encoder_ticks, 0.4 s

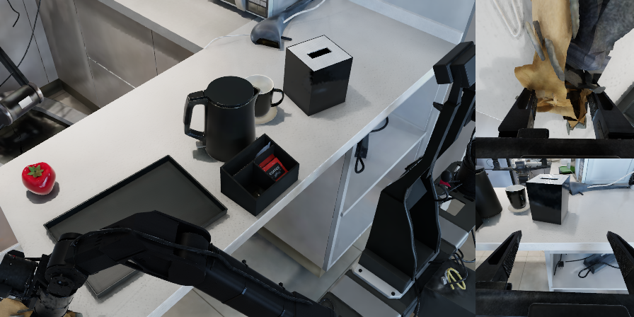R joints 0 4 -3 -2 0 2, 127 -327 176, 100 2 -5, 1 -100 -5, 101. L joints 40 136 -102 30 -7 12, 397 648 44, 38 19 -91, 45 -89 0, 51. Camera -207 745 972, 49 -51 -71, -72 -70 0
2052,2098,2016,2027,2051,2074,101,2506,3590,883,2393,1971,2190,51

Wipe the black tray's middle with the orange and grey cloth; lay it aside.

2052,2098,2016,2027,2051,2074,101,2505,3597,897,2377,1970,2193,85
